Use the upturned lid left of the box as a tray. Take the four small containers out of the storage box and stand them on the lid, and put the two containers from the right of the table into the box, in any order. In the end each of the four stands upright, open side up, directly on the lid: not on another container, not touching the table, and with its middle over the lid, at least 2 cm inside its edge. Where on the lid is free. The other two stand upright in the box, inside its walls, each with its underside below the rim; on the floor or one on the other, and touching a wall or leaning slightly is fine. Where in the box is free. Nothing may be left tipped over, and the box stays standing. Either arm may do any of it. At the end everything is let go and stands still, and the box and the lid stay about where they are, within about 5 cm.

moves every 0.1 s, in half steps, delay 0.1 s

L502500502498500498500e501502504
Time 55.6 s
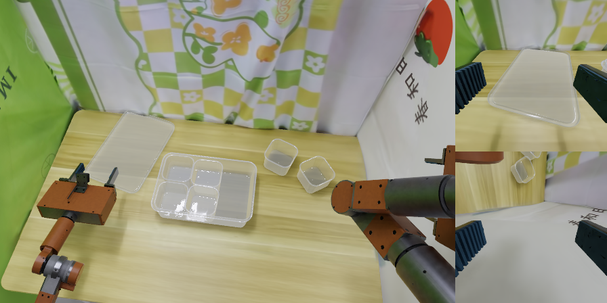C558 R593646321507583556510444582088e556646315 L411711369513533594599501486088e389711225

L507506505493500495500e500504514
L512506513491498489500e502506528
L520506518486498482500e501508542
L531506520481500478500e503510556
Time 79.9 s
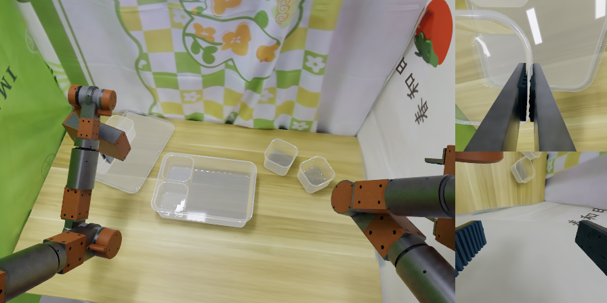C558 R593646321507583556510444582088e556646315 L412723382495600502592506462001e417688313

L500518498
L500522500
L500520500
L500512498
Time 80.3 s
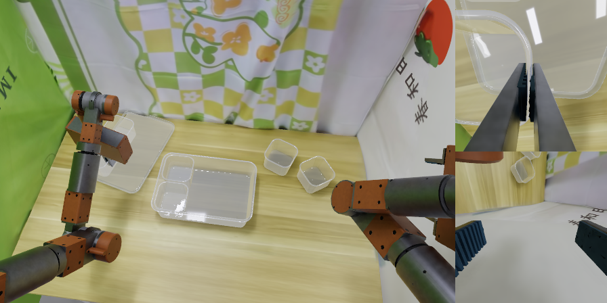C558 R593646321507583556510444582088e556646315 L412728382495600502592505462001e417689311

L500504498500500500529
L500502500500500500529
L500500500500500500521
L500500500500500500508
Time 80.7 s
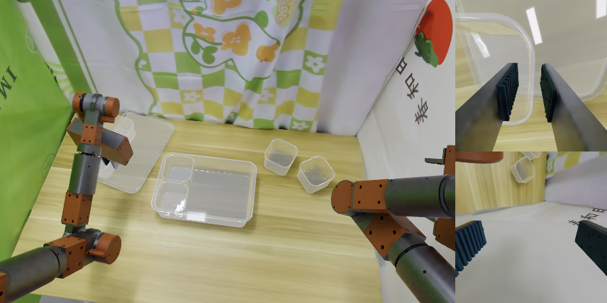C558 R593646321507583556510444582088e556646315 L412729382495600502592505462026e417690311

hold
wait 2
L500488500
L500476500
L500472502
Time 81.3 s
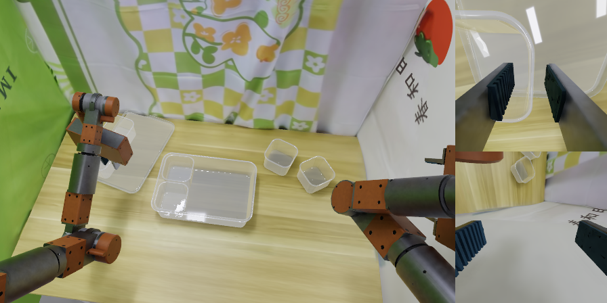C558 R593646321507583556510444582088e556646315 L412728382495600502592505462030e417689311

L500472502
L500474502
L500474502
L500472500
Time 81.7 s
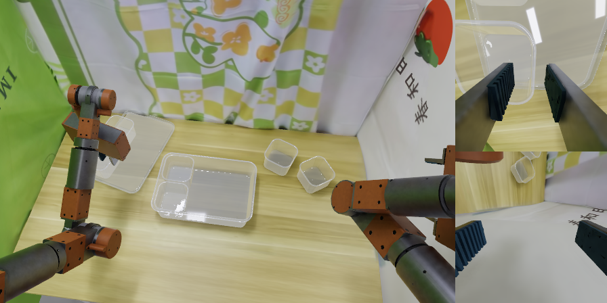C558 R593646321507583556510444582088e556646315 L412722382495600502592505462030e417687313

L500472500
L500472502
L500474502
L500486502
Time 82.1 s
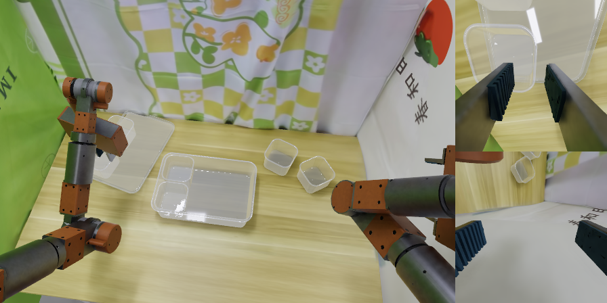C558 R593646321507583556510444582088e556646315 L412716382495600502592505462030e418685315

hold
hold
hold
L508500501e502500500
L525502503500498498500e506498501
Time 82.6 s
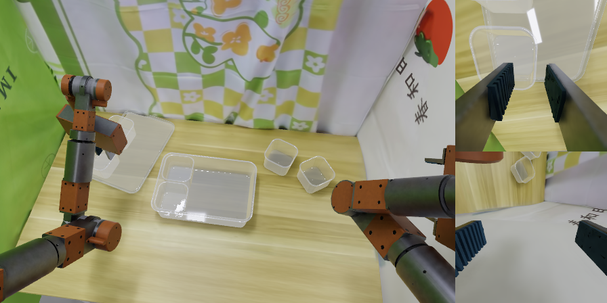C558 R593646321507583556510444582088e556646315 L412715382495600502592505462030e418684316

L549504508500496498500e512496502
L572504509500494500500e518494502
L587506505500492500500e522492501
L599506502502490498500e526492501
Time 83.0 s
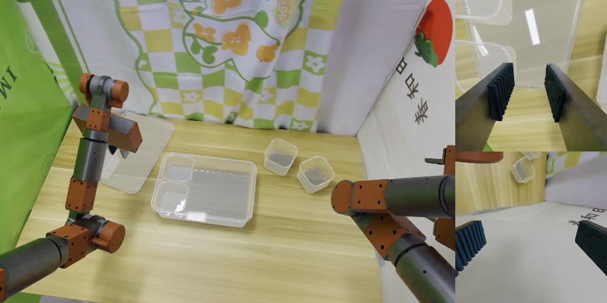C558 R593646321507583556510444582088e556646315 L424715383496600502594505466030e421683317

L606508497502488500500e528490500
L612510490500488500500e531488502
L611508484498488500500e533486502
L606508478498488500500e531486502
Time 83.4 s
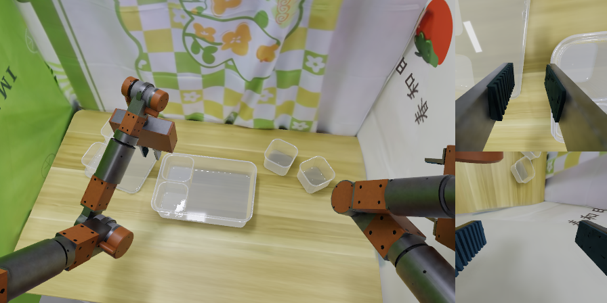C558 R593646321507583556510444582088e556646315 L447717382496600502597504476030e427681317

L594510476500488500500e528490500
L581508474500488502500e526490499
L565506476500490502500e522490499
L548506482500492502500e516492500
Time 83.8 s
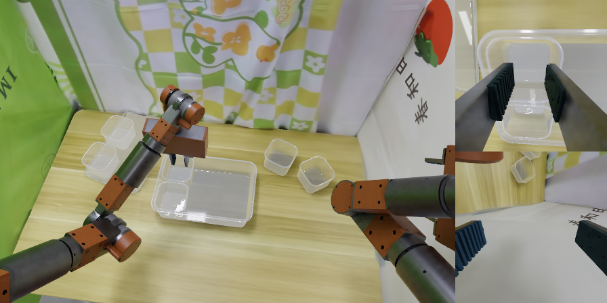C558 R593646321507583556510444582088e556646315 L467719377496600501599505485030e432679317

L527504491e510494501
L510502497e504498501
hold
hold
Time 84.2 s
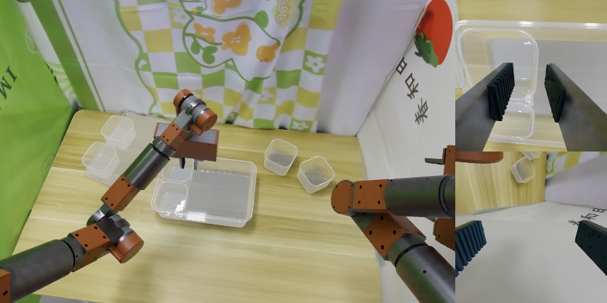C558 R593646321507583556510444582088e556646315 L472720375495600501599505488030e434678317

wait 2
L500510498
L501522496
L503528496
L503528496
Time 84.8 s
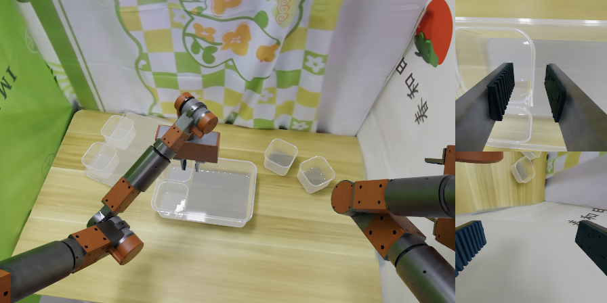C558 R593646321507583556510444582088e556646315 L473722374495600501599505487030e434679316

L501526496
L500526498
L500526498
L500514498498500500470
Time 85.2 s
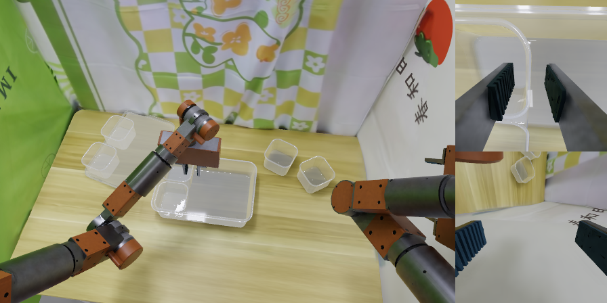C558 R593646321507583556510444582088e556646315 L473728374495600501599505487030e434681314

L500502498498500500470
L500500500500500500480
L500500500500500500493
hold
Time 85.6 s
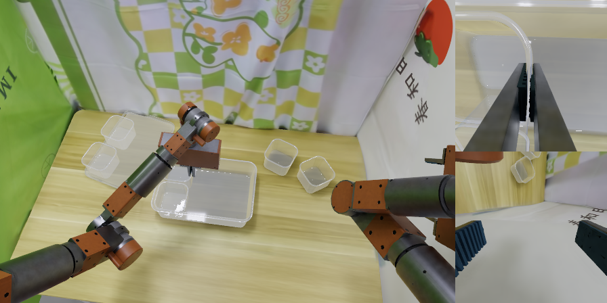C558 R593646321507583556510444582088e556646315 L473729374495600501599505487002e434681314

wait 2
L500488500
L500476500
L500474502
L500474502
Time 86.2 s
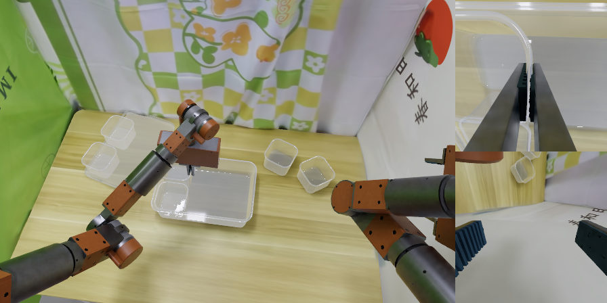C558 R593646321507583556510444582088e556646315 L473727374494600500599506487002e434681315

L502472500
L502472500
L500474502
L500474502
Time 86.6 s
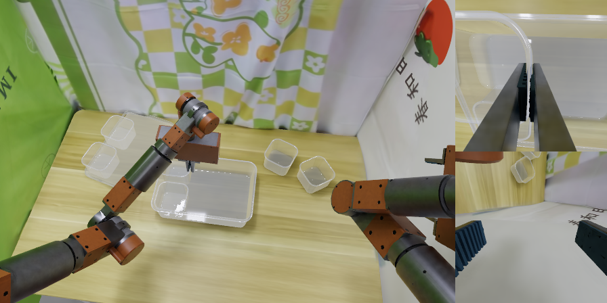C558 R593646321507583556510444582088e556646315 L473721374494600500599506487002e435679316

L500472500
L502472500
L502474502
L500472502
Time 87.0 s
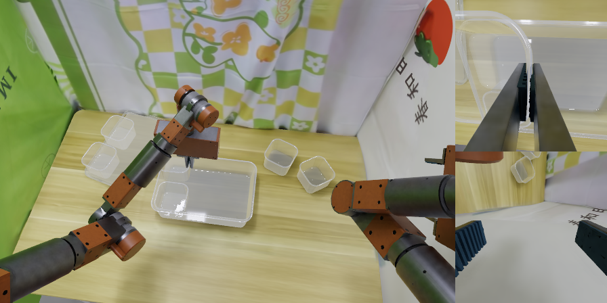C558 R593646321507583556510444582088e556646315 L473715374494600500599506487002e436676318

L500472500
L500472500
L502474502
L502486502
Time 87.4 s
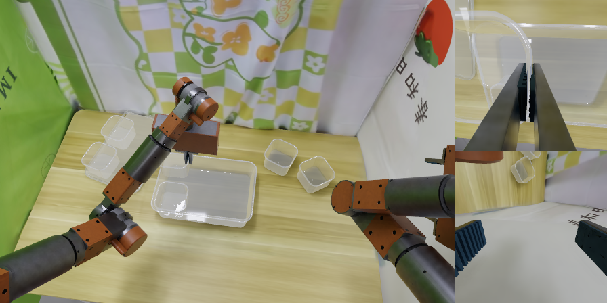C558 R593646321507583556510444582088e556646315 L473709374494600500599505487002e437674319

hold
hold
hold
L493500505500502500499e494502503
L471502524500508500499e483498510
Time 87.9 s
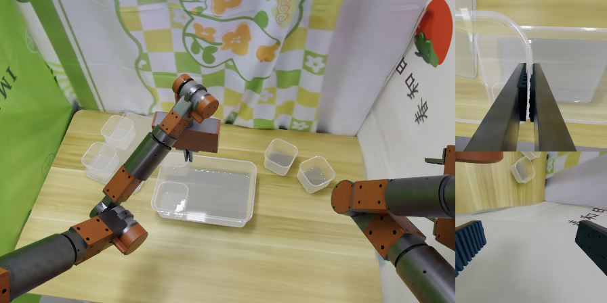C558 R593646321507583556510444582088e556646315 L473708374495600500599505487002e436673320

L445504545500516500499e470494518
L425504560500518500499e459488525
L414502565500520500499e453484528
L409498564500520500499e453482528
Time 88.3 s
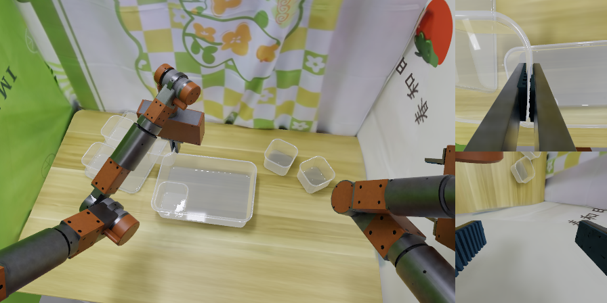C558 R593646321507583556510444582088e556646315 L461709384495600501597505474002e430671324

L413498558500518500499e457482526
L431496545502514500499e464486519
L457496528500508500499e477490511
L483498510e493494505
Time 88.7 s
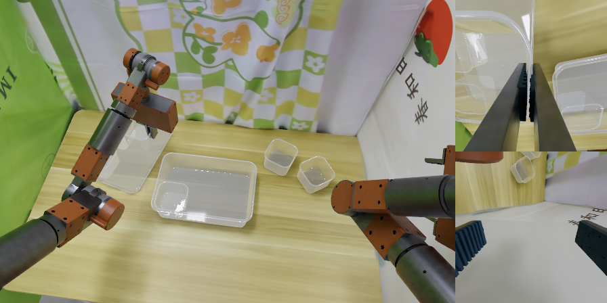C558 R593646321507583556510444582088e556646315 L444708395495600502593505463002e422668328

hold
hold
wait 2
L500512500
L500524500
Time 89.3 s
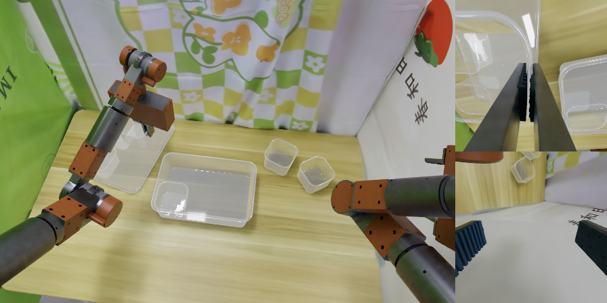C558 R593646321507583556510444582088e556646315 L443708396495600502592505462002e421668329

L498528498502502502499
L498524498
L500526498
L500528500
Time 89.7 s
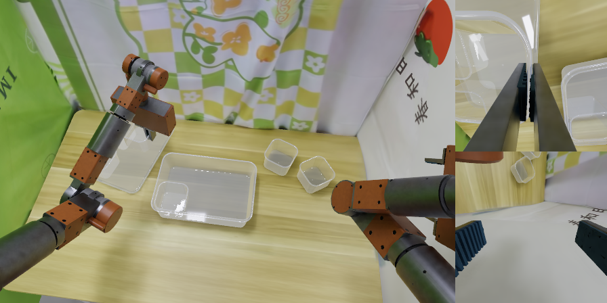C558 R593646321507583556510444582088e556646315 L443714396495600503592505462002e421671327

L500528500
L500524498
L500524498
L498528500
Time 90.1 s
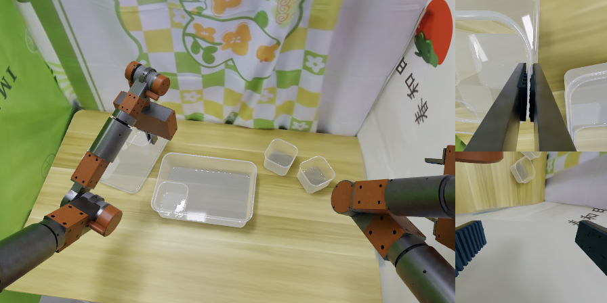C558 R593646321507583556510444582088e556646315 L444719396495600503592505462002e420673326

L498528498
L500524498
L500524500
L498524500
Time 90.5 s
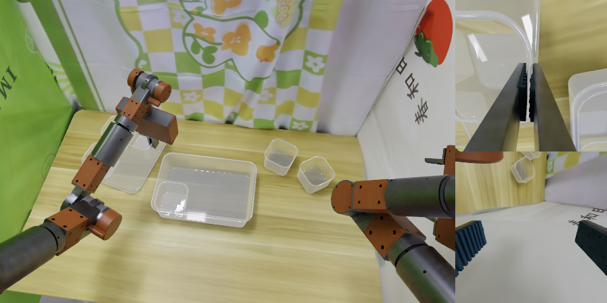C558 R593646321507583556510444582088e556646315 L444725396495600503592505462002e420675325

L500518498
L500512498
L500506500500500500529
L500502500500500500529
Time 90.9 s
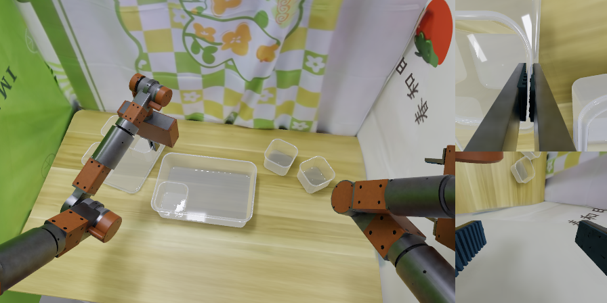C558 R593646321507583556510444582088e556646315 L443728396495600503592505462005e420676324

L500500500500500500521
L500500500500500500508
hold
hold
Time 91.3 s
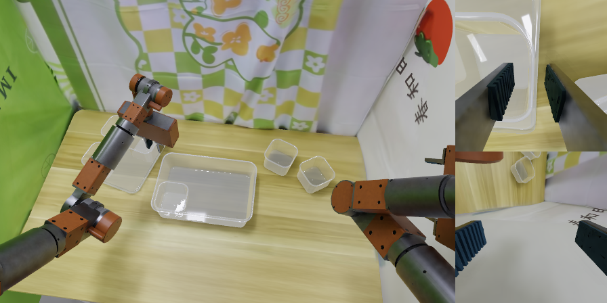C558 R593646321507583556510444582088e556646315 L443728396495600503592505462030e420676324

hold
L500488500
L500476500
L500472500
L500472502
L500474502
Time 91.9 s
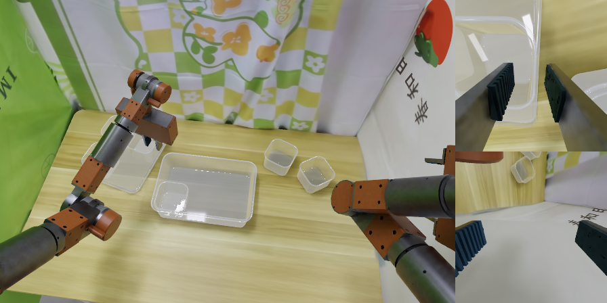C558 R593646321507583556510444582088e556646315 L443724396495600503592506461030e420674325

L500474500
L502474500
L500472502
L500472502
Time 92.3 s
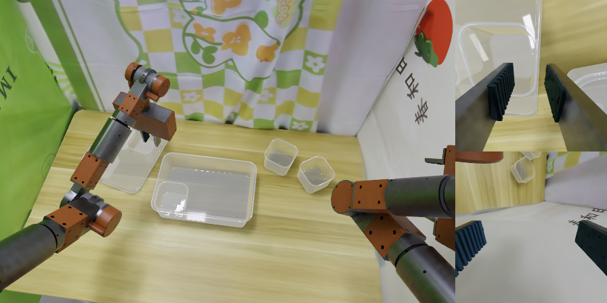C558 R593646321507583556510444582088e556646315 L443718396495600503592506461030e420673326

L500474500
L500486500
hold
hold
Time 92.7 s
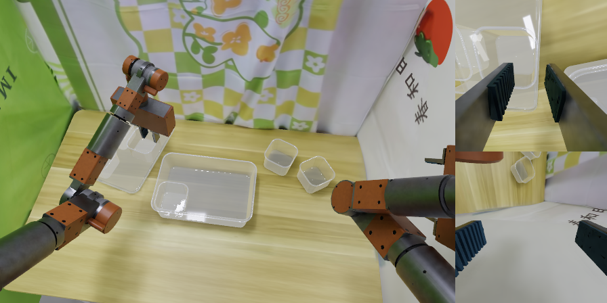C558 R593646321507583556510444582088e556646315 L443714396495600503592506461030e420671327

hold
L505502495500498500500e502502498
L518504482500494500500e503510492
L531508462500490502500e502522484
L547514444500488502500e503534475
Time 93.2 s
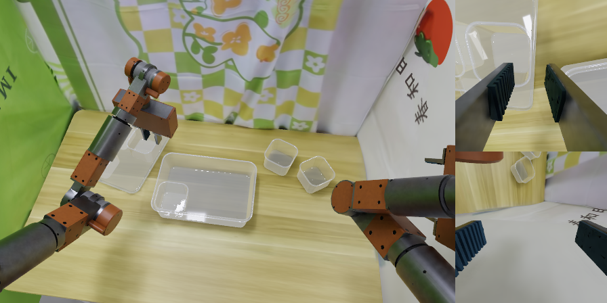C558 R593646321507583556510444582088e556646315 L445714393495600503593506465030e421673326

L557518426502486500500e504540467
L563520409502486500500e505546461
L564522399500488500500e507544459
L559520396498488500500e507540461
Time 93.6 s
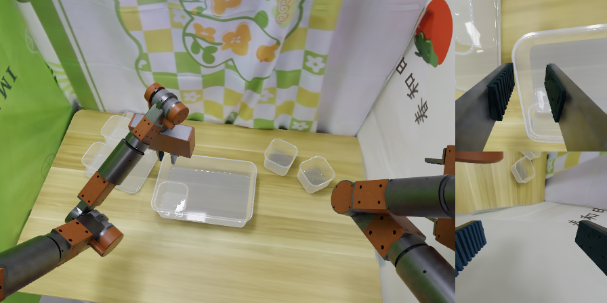C558 R593646321507583556510444582088e556646315 L458718376494600503597507476030e422681319

L551516397498490498500e505536461
L543512408498492498500e504532465
L531510427498494498500e505524473
L519506457e502514482
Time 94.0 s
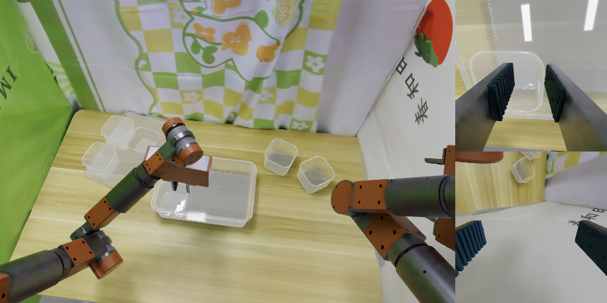C558 R593646321507583556510444582088e556646315 L468721356495600501598505483030e423688312

L506502485e501506494
hold
hold
hold
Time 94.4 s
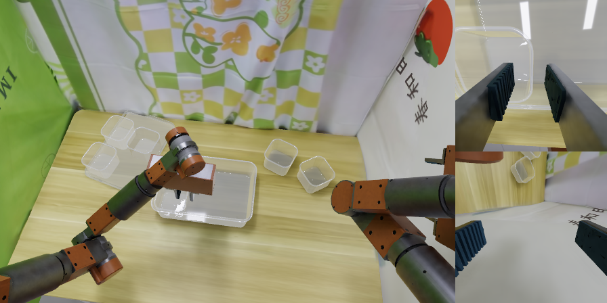C558 R593646321507583556510444582088e556646315 L470721352495600501599505484030e423690310

hold
L500512498
L500524498500498500500
L498528498500496500500
L498526498
L498524498
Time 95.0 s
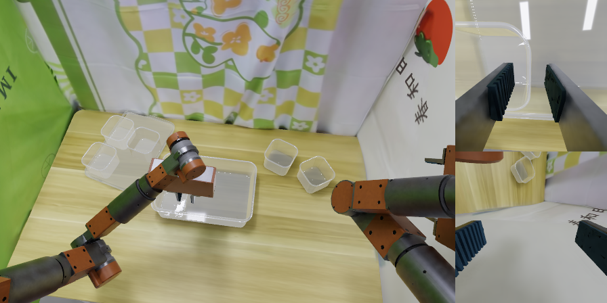C558 R593646321507583556510444582088e556646315 L470725351495600501599505485030e422691308

L498524498500498500500
L500516498500498500470
L500504498500500500470
L500500500500500500481
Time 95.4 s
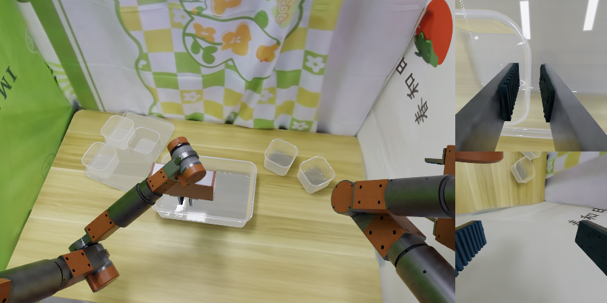C558 R593646321507583556510444582088e556646315 L470729351495600501599505486013e421693307

L500500500500500500493
hold
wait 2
L498490500
L500476500
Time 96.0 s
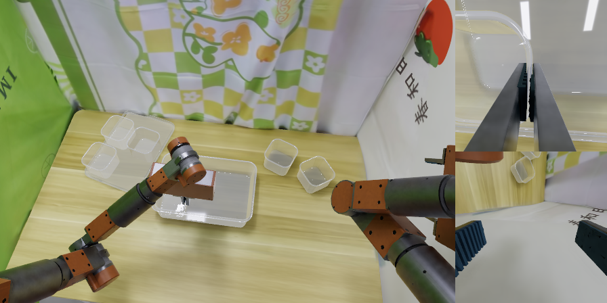C558 R593646321507583556510444582088e556646315 L470729351495600501599505486001e421693307

L502472500
L502472502
L500472502
L500472500
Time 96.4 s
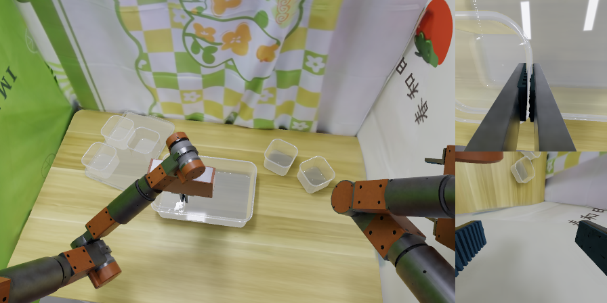C558 R593646321507583556510444582088e556646315 L470724351495600501599505486001e423691308

L502480500
L502478502
L500474502
L502472500
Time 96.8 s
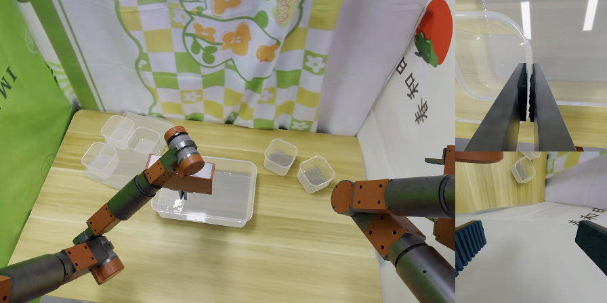C558 R593646321507583556510444582088e556646315 L470719351495600501599505486001e424689310

L500478500
L500478502
L500474500
L502472500
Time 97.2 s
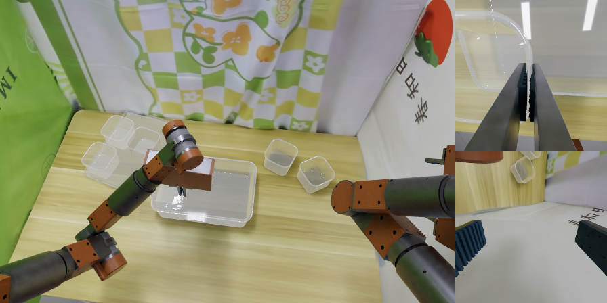C558 R593646321507583556510444582088e556646315 L470713351495600501599505486001e426687312

L502478502
L500490502
hold
hold
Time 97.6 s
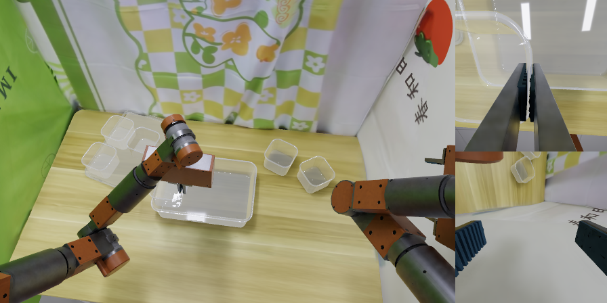C558 R593646321507583556510444582088e556646315 L470710351495600501599505486001e427686313

hold
L491498505e496500502
L465498525498506500499e479496511
L435494547498514500499e460492521
L409488560500518502499e445490527
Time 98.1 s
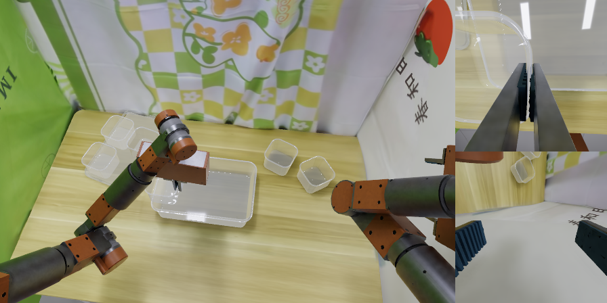C558 R593646321507583556510444582088e556646315 L465709355495600500598505482001e424685314

L393482566500520502499e437486528
L389478565500520500499e435482528
L396476558502516500499e441482524
L415478545502512500499e452484518
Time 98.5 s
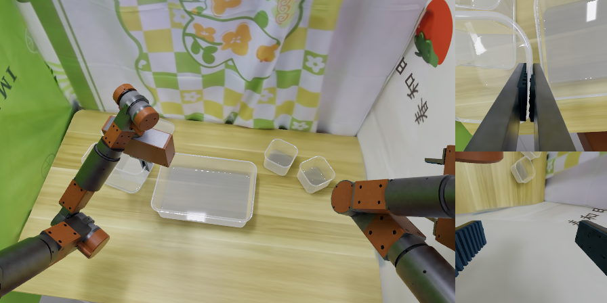C558 R593646321507583556510444582088e556646315 L443705368495600501594505467001e412682320

L449486525500508500499e471490512
L481494508e488496503
hold
hold
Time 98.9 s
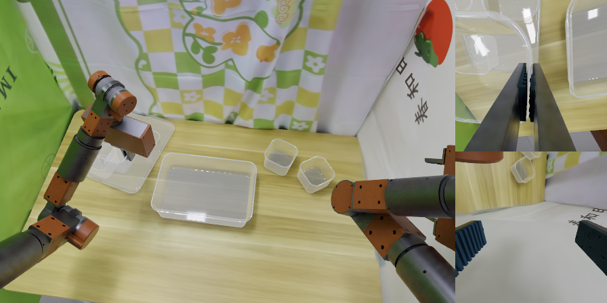C558 R593646321507583556510444582088e556646315 L433703373495600502592505462001e406681322

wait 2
L500512500
L500524500
L500528500
L500528500
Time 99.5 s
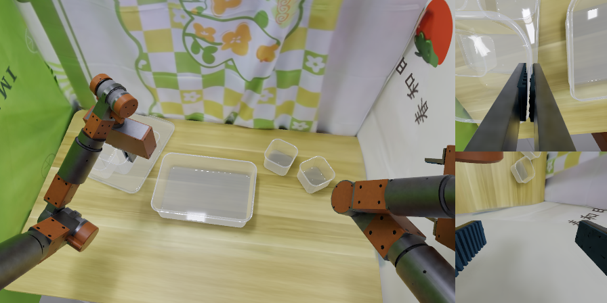C558 R593646321507583556510444582088e556646315 L434706373496600502592505462001e405682321

L498526498
L498526498
L500528500
L500528500
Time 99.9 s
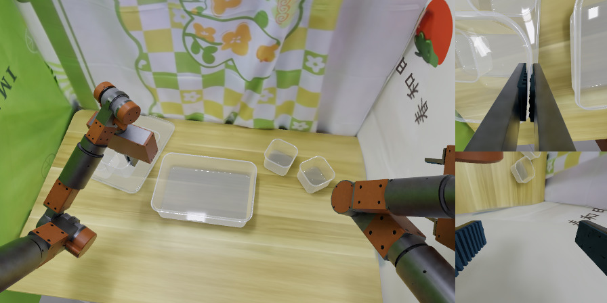C558 R593646321507583556510444582088e556646315 L434712373496600502592505462001e404684319

L498528498
L500526498
L500526498
L500526500
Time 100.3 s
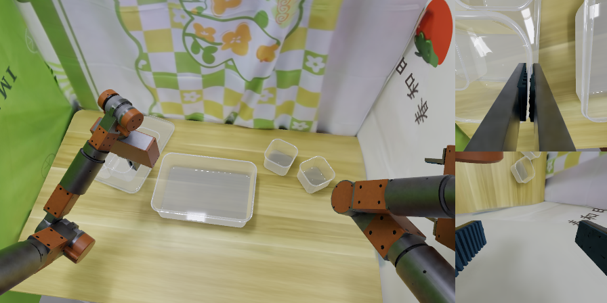C558 R593646321507583556510444582088e556646315 L434717373496600502592505462001e403687317

L498528498
L498528498
L500526500
L500524500
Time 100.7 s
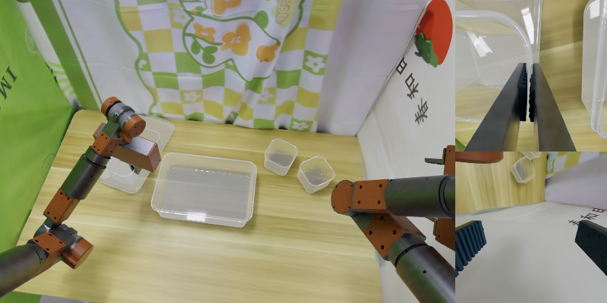C558 R593646321507583556510444582088e556646315 L434723373496600502592505462001e402689314

L500526498
L500518498
L498512500
L500506500502500498529
